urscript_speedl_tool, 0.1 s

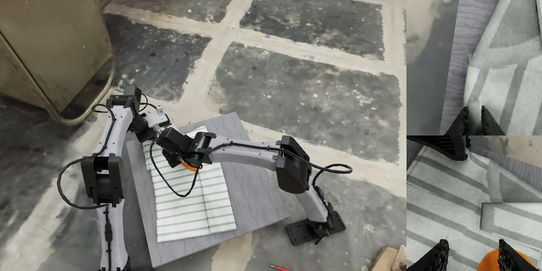R -109 815 472, -38 77 51, 79 -2 61, 43. L -192 840 548, 30 94 14, 46 -2 -89, 12. Camera 939, 0 83 55, 100 0 0

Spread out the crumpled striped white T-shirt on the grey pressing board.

speedl(in_tool([-0.003, -0.002, -0.007, -0.01, 0.01, -0.03]), a=5) # right
rq_move(137) # right
speedl(in_tool([0.000, 0.000, 0.000, 0.00, 0.00, 0.00]), a=5) # left
rq_move(255) # left
